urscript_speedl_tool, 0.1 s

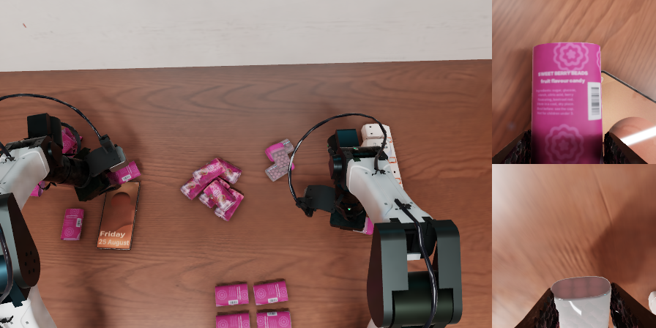R 228 866 263, 19 98 -10, 25 5 97, 35. L -306 882 366, 44 87 21, 45 -2 -89, 42. Camera 920, 0 91 42, 100 0 0

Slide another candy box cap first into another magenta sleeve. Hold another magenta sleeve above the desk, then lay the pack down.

speedl(in_tool([0.155, -0.122, -0.047, 0.38, -0.02, 1.66]), a=5) # right
rq_move(174) # right
speedl(in_tool([0.055, 0.280, 0.016, 0.19, -0.02, -0.27]), a=5) # left
rq_move(156) # left
